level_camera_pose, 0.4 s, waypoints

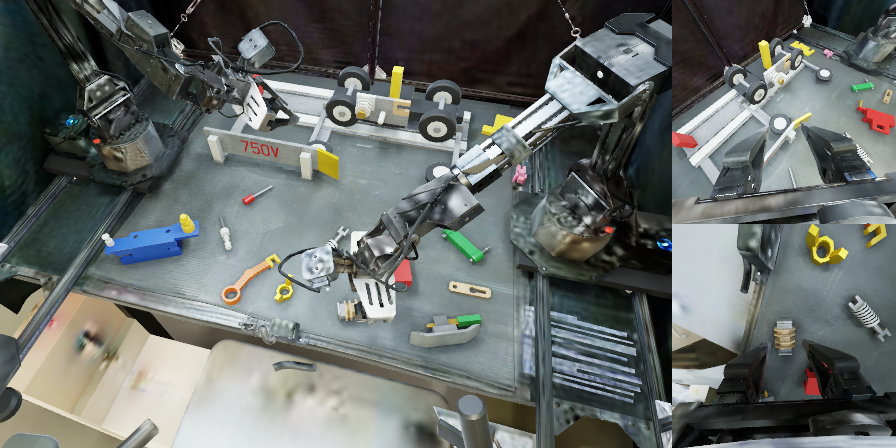R 32 669 320, -25 97 -3, -12 0 99, 49. L -96 527 657, 71 57 41, 50 0 -87, 46. Camera 708, -1 81 59, 100 1 0
R508667330475597497488500599049 L476632414571557541550500413046

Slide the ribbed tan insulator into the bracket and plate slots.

R506670329475597497487500599048 L476632414571557541550500413045
